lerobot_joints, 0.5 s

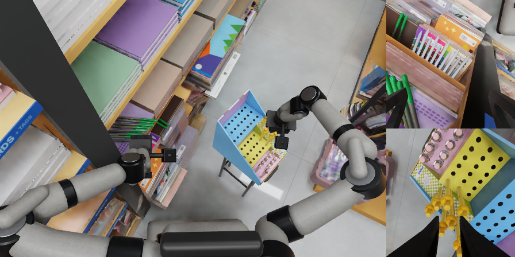R joints 46 139 57 -99 -6 -59 -46, 429 -287 222, 0 1 -100, 15 99 1, 23. L joints -94 75 -101 -141 16 52 -34, 304 186 297, 29 2 -96, -96 0 -29, 89. Camera -43 41 1259, 42 -2 -91, -2 -100 1
{"right_j1.pos": 45.8, "right_j2.pos": 139.5, "right_j3.pos": 56.8, "right_j4.pos": -99.0, "right_j5.pos": -6.1, "right_j6.pos": -59.3, "right_j7.pos": -46.0, "right_grip.pos": 25, "left_j1.pos": -93.8, "left_j2.pos": 75.4, "left_j3.pos": -101.0, "left_j4.pos": -140.9, "left_j5.pos": 15.9, "left_j6.pos": 51.8, "left_j7.pos": -33.7, "left_grip.pos": 99}

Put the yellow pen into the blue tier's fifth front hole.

{"right_j1.pos": 44.5, "right_j2.pos": 140.8, "right_j3.pos": 54.5, "right_j4.pos": -100.2, "right_j5.pos": -8.0, "right_j6.pos": -57.1, "right_j7.pos": -42.9, "right_grip.pos": 25, "left_j1.pos": -93.8, "left_j2.pos": 75.4, "left_j3.pos": -101.0, "left_j4.pos": -140.9, "left_j5.pos": 15.9, "left_j6.pos": 51.8, "left_j7.pos": -33.7, "left_grip.pos": 99}
